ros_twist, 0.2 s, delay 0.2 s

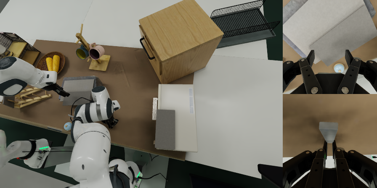R 281 -223 24, -47 0 -88, -4 -100 2, 14. L 424 70 204, 0 -2 -100, -44 -90 2, 70. Camera 255 -583 921, 30 20 -93, 20 -97 -15

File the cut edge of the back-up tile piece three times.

right_twist: {linear: {x: 0.004, y: 0.004, z: -0.001}, angular: {x: 0.00, y: 0.00, z: 0.00}}
right_gripper: {position: 0.000}
left_twist: {linear: {x: -0.002, y: 0.003, z: 0.003}, angular: {x: 0.00, y: 0.00, z: 0.00}}
left_gripper: {position: 0.070}
